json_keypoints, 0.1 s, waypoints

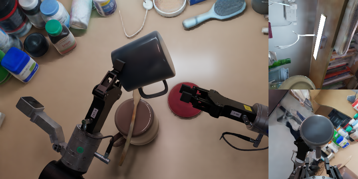R 359 -110 202, 54 79 28, 62 -15 -77, 37. L 428 0 278, 64 -69 34, -26 22 94, 7. Camera 139 -44 884, 36 5 -93, -28 -95 -16
{"right": {"points": [294.0, -205.1, 167.9, 341.5, -105.8, 223.4, 376.3, -114.0, 179.6]}, "left": {"points": [351.1, 83.2, 238.0, 424.1, 3.1, 291.3, 431.1, -3.0, 265.5]}}

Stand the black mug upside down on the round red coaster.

{"right": {"points": [294.9, -205.1, 167.9, 341.0, -105.0, 223.2, 376.4, -113.3, 179.5]}, "left": {"points": [350.9, 84.5, 240.7, 424.6, 3.6, 291.0, 429.9, -0.8, 272.2]}}
